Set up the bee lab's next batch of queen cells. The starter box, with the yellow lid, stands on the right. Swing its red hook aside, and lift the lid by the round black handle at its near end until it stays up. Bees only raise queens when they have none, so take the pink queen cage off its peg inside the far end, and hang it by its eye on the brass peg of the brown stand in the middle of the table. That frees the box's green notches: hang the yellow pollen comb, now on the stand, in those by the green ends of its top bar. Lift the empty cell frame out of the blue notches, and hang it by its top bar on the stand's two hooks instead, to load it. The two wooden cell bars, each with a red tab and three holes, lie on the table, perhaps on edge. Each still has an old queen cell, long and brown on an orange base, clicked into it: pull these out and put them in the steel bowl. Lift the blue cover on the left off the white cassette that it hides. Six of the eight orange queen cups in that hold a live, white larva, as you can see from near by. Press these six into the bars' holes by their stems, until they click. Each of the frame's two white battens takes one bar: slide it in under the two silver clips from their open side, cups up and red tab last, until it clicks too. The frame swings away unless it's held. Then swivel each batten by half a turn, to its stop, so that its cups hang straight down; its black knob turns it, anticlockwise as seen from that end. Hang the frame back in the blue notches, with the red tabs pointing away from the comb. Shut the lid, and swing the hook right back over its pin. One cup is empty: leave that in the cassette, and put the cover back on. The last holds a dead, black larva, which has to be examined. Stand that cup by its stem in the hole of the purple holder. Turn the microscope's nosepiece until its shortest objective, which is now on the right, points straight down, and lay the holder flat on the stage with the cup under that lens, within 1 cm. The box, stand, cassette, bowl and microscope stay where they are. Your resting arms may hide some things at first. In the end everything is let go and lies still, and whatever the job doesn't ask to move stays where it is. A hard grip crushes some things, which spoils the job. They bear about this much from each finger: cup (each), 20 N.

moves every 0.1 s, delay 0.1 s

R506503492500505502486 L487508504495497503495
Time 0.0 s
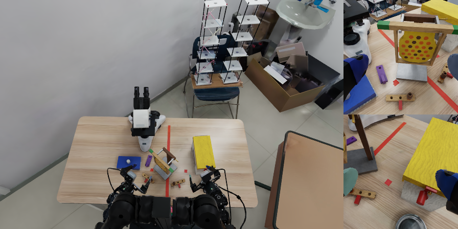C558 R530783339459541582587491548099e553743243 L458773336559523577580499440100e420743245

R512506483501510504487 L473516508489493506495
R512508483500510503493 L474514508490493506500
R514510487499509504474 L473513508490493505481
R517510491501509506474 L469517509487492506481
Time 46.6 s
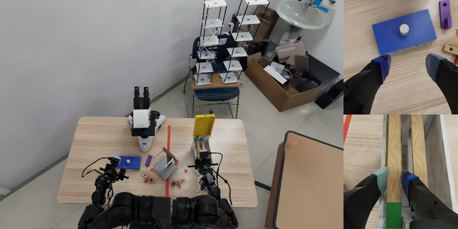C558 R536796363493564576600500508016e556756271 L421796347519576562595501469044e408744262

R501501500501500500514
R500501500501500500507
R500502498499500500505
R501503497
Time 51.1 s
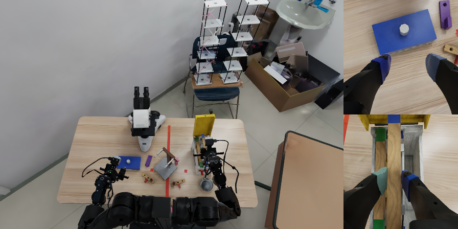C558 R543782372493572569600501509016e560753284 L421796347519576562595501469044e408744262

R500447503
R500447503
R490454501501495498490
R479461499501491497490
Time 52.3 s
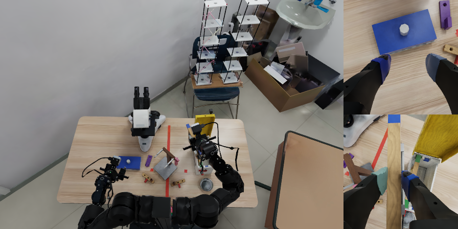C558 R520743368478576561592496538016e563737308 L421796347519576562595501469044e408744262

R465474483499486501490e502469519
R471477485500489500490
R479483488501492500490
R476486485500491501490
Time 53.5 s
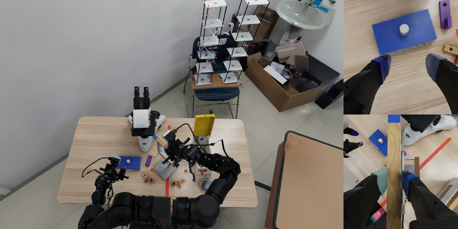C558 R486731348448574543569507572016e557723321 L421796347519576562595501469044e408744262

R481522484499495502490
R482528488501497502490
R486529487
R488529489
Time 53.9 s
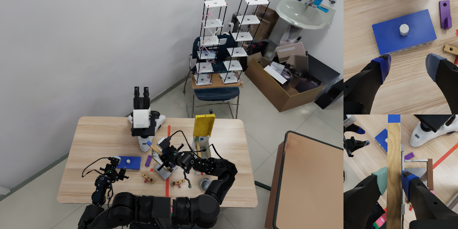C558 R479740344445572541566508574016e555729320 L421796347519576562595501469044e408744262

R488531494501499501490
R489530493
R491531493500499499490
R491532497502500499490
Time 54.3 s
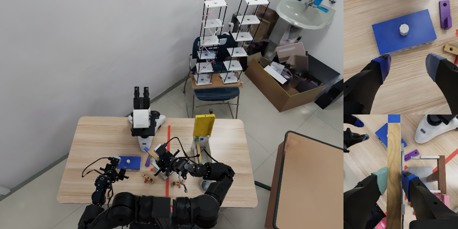C558 R475751342444571542566507575016e554736318 L421796347519576562595501469044e408744262

R493528496e491526487
R494530497500501498490e490529484
R492529500
R494526498500501499490
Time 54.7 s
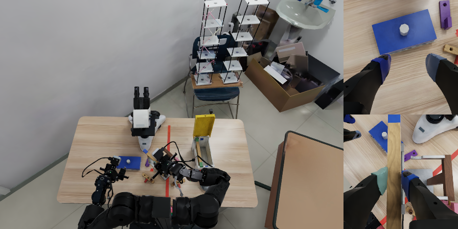C558 R472763343446571546568504574016e551744313 L421796347519576562595501469044e408744262

R496521500
R496518501501500499490e493518485
R498518502e492519483
R497515498499501500490
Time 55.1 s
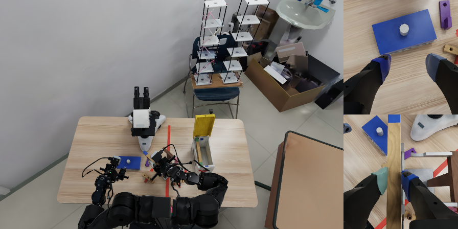C558 R471772344448571547568501573016e550749309 L421796347519576562595501469044e408744262

R498507500
R499504501
R501505502
R503507502e499507490
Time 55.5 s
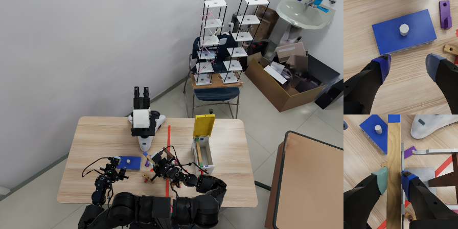C558 R471775345449571548569501572016e549752306 L421796347519576562595501469044e408744262

R504507502e499507489
R505506503
R503505503
R502502503
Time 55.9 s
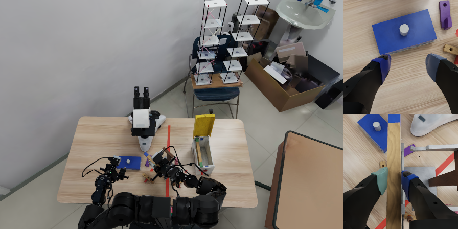C558 R472778345449571548569501573016e549754303 L421796347519576562595501469044e408744262

R502501501
hold
hold
R504500502
R506500503499500500490
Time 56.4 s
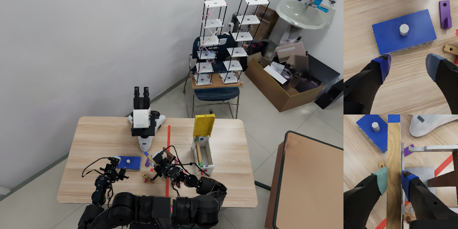C558 R472778346449571548569501573016e549754303 L421796347519576562595501469044e408744262

R508500506
R508499508
R510500510
R509499511
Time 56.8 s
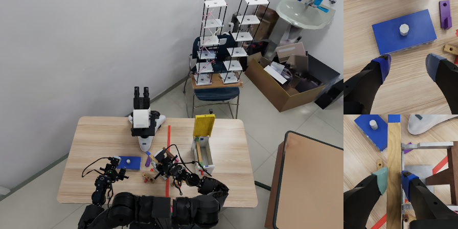C558 R475779347448572546569502573016e551753302 L421796347519576562595501469044e408744262

R508499510
R507498510
R505501506
R503504502
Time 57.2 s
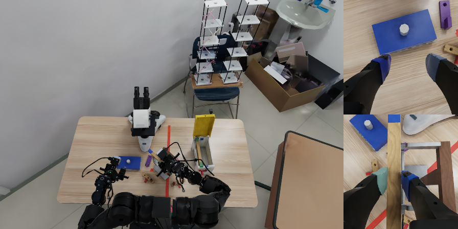C558 R477779351449572547569502573016e552752302 L421796347519576562595501469044e408744262

R501505499
R500507499
R500504499
R500502499
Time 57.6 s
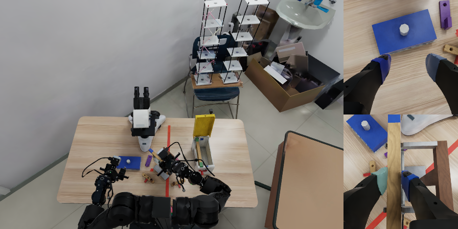C558 R478780351449571548569502572016e553752302 L421796347519576562595501469044e408744262

R500501499500500500516
R499500499500500500516
R499500498500500500513
R500501498
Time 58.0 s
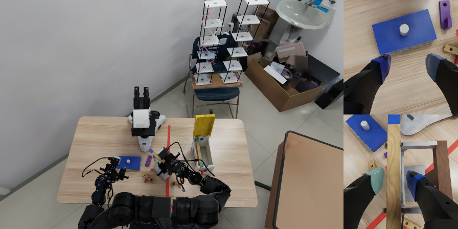C558 R478780352449571548569501572030e553752302 L421796347519576562595501469044e409745262

R500501498
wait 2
R502493498 L502512508496495500500
R504486498 L505524517493490501500
R504486499 L506521517494492501500
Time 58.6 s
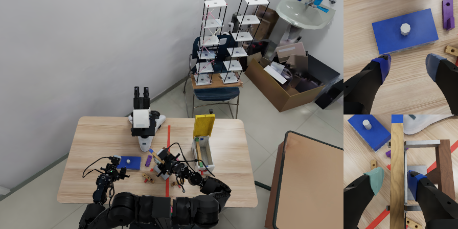C558 R478779350448572547569502573031e553752302 L422799349516579560597501474044e409747265

R505485502 L506519516494493500500
R505487500 L504520516494492501500
R505486501 L506519515495492500500
R503490501 L503513510496495500500
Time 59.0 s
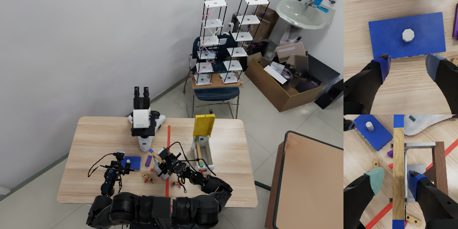C558 R479774349448572547569502573031e554751302 L424807355508584554599500485044e413753274

R502494502 L502510508497496501500
R502498502 L501509508497496501500
R502498502 L503509506497496500500
R502499502 L501508505497497500500
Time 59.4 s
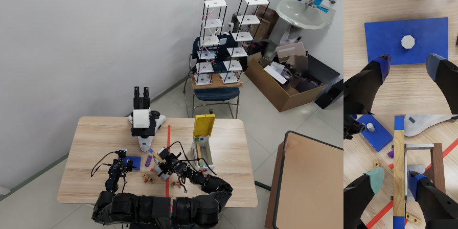C558 R479773349448571547569502573031e554750303 L425811358504586551600500491044e417757279

R502499503 L501507504497498500500
R502499502 L501506505498498501500
L501506505498497501500
L502507504498497500500
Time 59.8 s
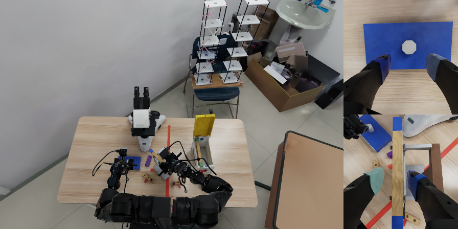C558 R480772349448571547569502572031e554750303 L425814360502587549600501495044e419758282

L501504502
hold
hold
hold
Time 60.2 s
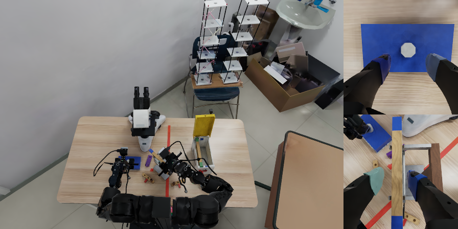C558 R480772349449571548569502572031e555750303 L425815361501588548600500497044e420759284

L500509504
L501517507
L502517505
L501512503
L500506502
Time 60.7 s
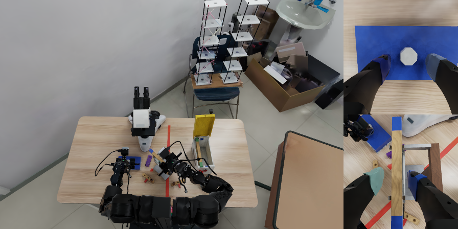C558 R480772349449571548569502572031e555750303 L425820363501588547600501497044e422760286

L500502502
L500500501501501500465
L500500501501501500465
L500500500500501500478
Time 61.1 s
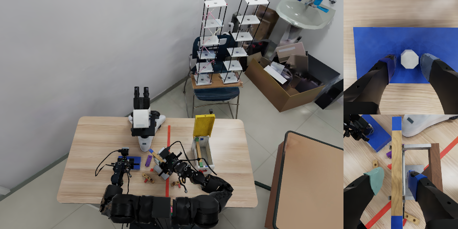C558 R480772349449571548569502572031e555750303 L425821363501588547600500497025e422760287

L500500500500501500490
L500500500500501500490
L500500500500500500490
L499496499
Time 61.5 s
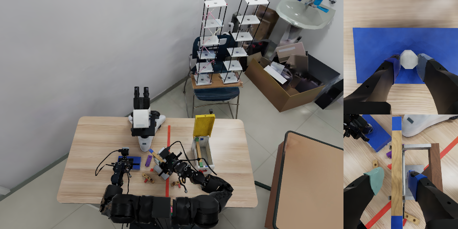C558 R480772349449571548569502572031e555750303 L426821363501588547600500496020e422760287

L498492498
L498485500
L499483500
L498476501
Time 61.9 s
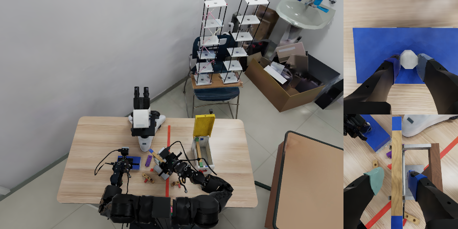C558 R480772349449571548569502572031e555750303 L425818363501588547600501495020e421759286

L497472500
L485481491502505500490
L477492482503510499490
L476500480501508500490
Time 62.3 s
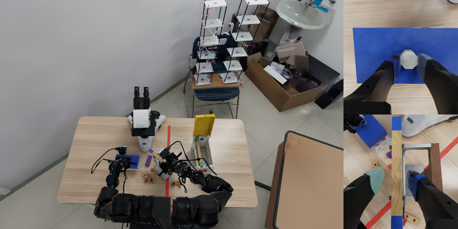C558 R480772349449571548569502572031e555750303 L422810360505588548600500490020e417756283

L478499481501507500490
L476498480502509500490
L474499480500507501490
L475503481499507501490
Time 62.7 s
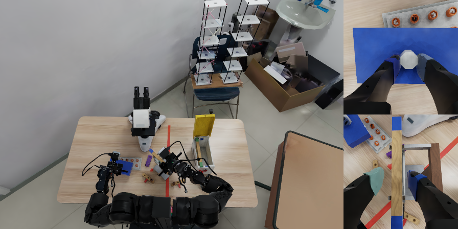C558 R480772349449571548569502572031e555750303 L413811352511587547597500477020e410751276

L474504480500509501490
L474504482500507501490
L475510482499508501490
L475514484500510501490
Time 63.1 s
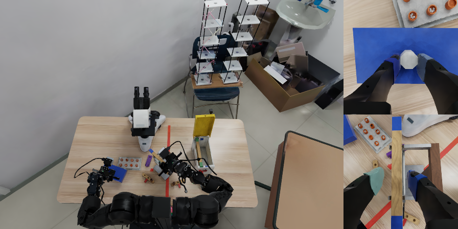C558 R480772349449571548569502572031e555750303 L404813344517588545594500465020e406746273

L478513486499507502490
L486513492499504500490e494494510
L490514497501504500490e496497514
L491513498
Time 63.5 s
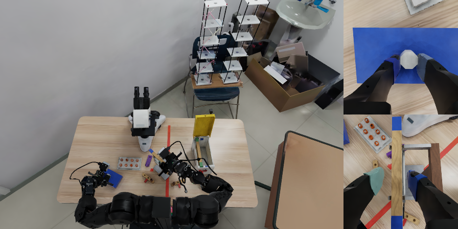C558 R480772349449571548569502572031e555750303 L398819339521588543590500456020e405744275

L496510500
L500503504
L500501502
L500501500500500500521
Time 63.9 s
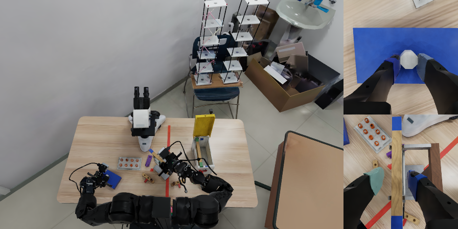C558 R480772349449571548569502572031e555750303 L396822339521588543589501455020e405745278

L500501500500500500521
L500500501500500500514
hold
hold
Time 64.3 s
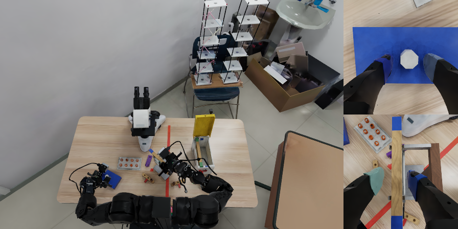C558 R480772349449571548569502572031e555750303 L396822339521588542589501455039e405745278

hold
hold
L499491498
L498481496
L496476494e484472490
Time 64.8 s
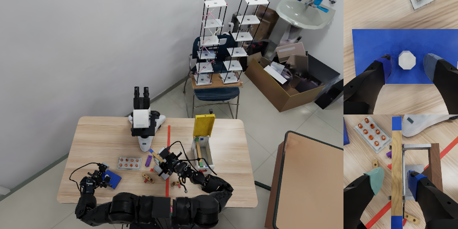C558 R480772349449571548569502572031e555750303 L396820339521588542589500455039e404743277

L497476495e483469493
L515485493503503499500
L532493494507505496500
L532499494506505495500
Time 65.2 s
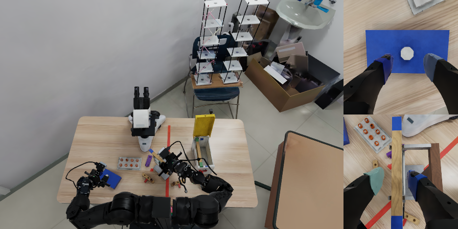C558 R480772349449571548569502572031e555750303 L398812338522586546589502454039e399734273

L529500496506503496494
L533500497507502496494
L530501494504503496500
L530502494504502496500
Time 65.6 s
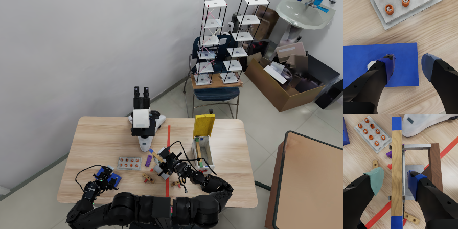C558 R480772349449571548569502572031e555750303 L411812336530580552587500450034e400734269

L532503495505502496500
L531504494504502496500
L530505495504502496493
L534506497506502496493
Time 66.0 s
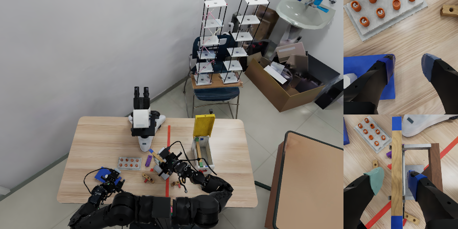C558 R480772349449571548569502572031e555750303 L422813334534575556585500448032e402737266

L530505497504502496496
L530506498504502496500
L532507500506502497500
L528507498504501496500
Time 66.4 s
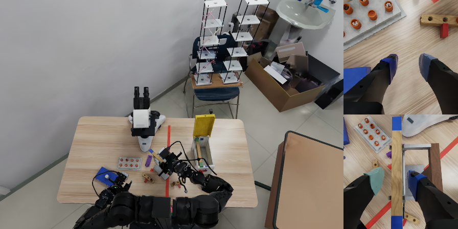C558 R480772349449571548569502572031e555750303 L434816333539570560584500446027e406742264

L525508498504501496500
L522508501505502498500
L523508499504502497500
L516506500503501498500
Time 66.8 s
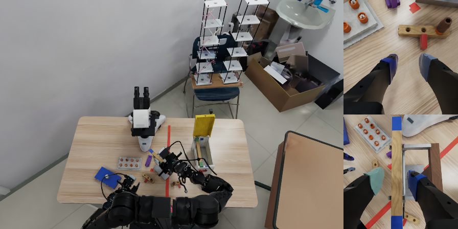C558 R480772349449571548569502572031e555750303 L445819332544564563582499443027e411747263

L512506501503501499500
L510505501503501499500
L509505501503500499500
L507504501
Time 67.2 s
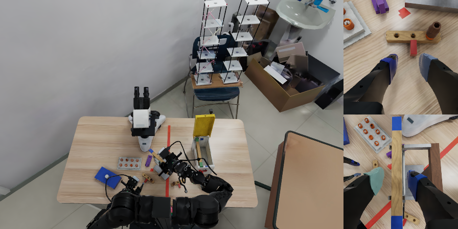C558 R480772349449571548569502572031e555750303 L450821332547560565581500442027e414750263

L507504501502501499500
L506503501
L506504501501501500500
L506503500
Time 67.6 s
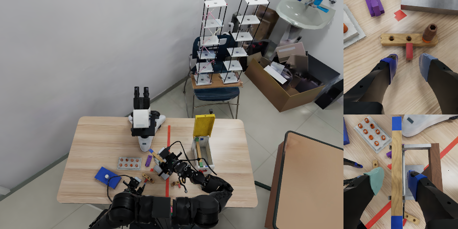C558 R480772349449571548569502572031e555750303 L452823332548558566581500441027e415752263

L503501500
hold
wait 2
L502507504501500499500
L505514508
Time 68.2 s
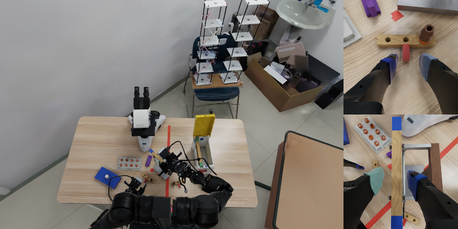C558 R480772349449571548569502572031e555750303 L453823333548557566581501441027e417753264

L505515507
L503511506
L501506503
L500502501
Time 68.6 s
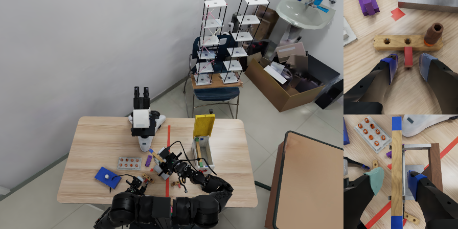C558 R480772349449571548569502572031e555750303 L455828335548557567581501441027e420757267

L500500499500500500473
L501500499500500500473
L501500499500501500487
L500500500500501500492
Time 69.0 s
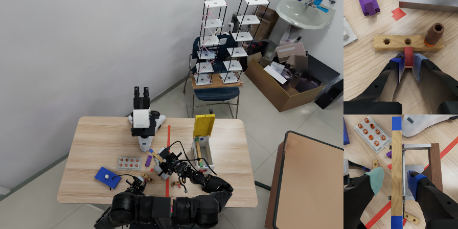C558 R480772349449571548569502572031e555750303 L455828335548557567581501441009e420757268

L500500499500500500492
L500500500500500500492
L499493500
L497487500
L493486494500505500492
L489489489500510500492
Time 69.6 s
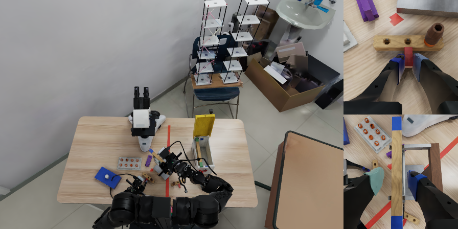C558 R480772349449571548569502572031e554750303 L455825335550557565579501439009e418755267

R486501495500497499500 L484496486500513500492
R472503489500494499500 L482501486500514500492
R471502488500493500500 L484505489499510501492
R473505487500494499500 L488505494500507501492
